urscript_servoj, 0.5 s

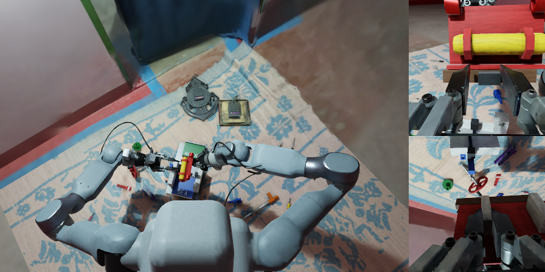R joints 18 42 -77 117 -114 30 12, 351 44 364, 5 66 -75, -99 14 5, 9. L joints 37 -32 26 -81 -54 -24 73, 346 106 360, -10 -99 -14, -99 10 3, 32. Camera 48 -24 1555, 35 0 -94, 0 -100 0
servoj([0.3193, 0.7256, -1.3409, 2.0350, -1.9871, 0.5311, 0.2031]) # right
rq_move(232) # right
servoj([0.6418, -0.5552, 0.4524, -1.4103, -0.9371, -0.4244, 1.2705]) # left
rq_move(174) # left

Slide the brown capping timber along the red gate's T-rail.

servoj([0.3203, 0.7224, -1.3344, 2.0449, -1.9853, 0.5284, 0.1879]) # right
rq_move(255) # right
servoj([0.6394, -0.5525, 0.4573, -1.4060, -0.9355, -0.4233, 1.2902]) # left
rq_move(167) # left
